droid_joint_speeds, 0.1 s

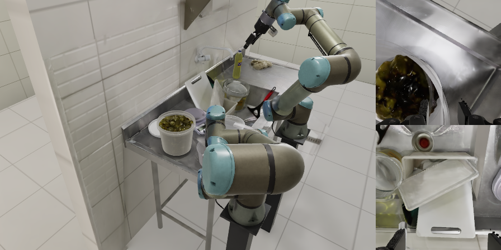R joints 45 -127 110 -96 -72 -41, 371 -396 418, 47 -2 -88, 1 100 -2, 88. L joints 35 -128 156 -128 -91 -85, 234 214 69, 7 -14 -99, -49 86 -16, 34. Camera -193 1052 951, 45 -67 -58, -83 -56 0

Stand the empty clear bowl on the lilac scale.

[0.00, 0.00, 0.00, 0.00, 0.00, 0.00, 0.00, 0.03, -0.31, -0.21, 0.53, 0.00, 0.03, 0.61]
